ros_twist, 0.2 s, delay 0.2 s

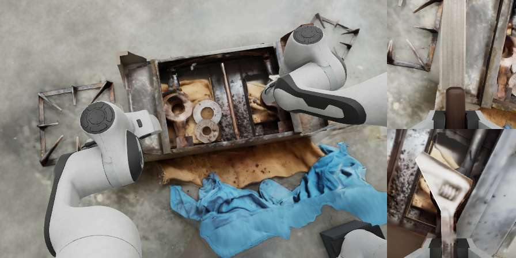R 567 -251 174, -21 -8 -98, 23 -97 3, 13. L 554 285 255, 0 -1 -100, 4 -100 1, 18. Camera 365 151 1062, 20 -7 -98, -32 -95 0

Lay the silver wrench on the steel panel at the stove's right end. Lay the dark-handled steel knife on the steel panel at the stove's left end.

right_twist: {linear: {x: 0.006, y: -0.073, z: -0.004}, angular: {x: 0.00, y: 0.01, z: -0.33}}
right_gripper: {position: 0.000}
left_twist: {linear: {x: 0.133, y: -0.070, z: -0.010}, angular: {x: -0.01, y: -0.02, z: -0.26}}
left_gripper: {position: 0.000}
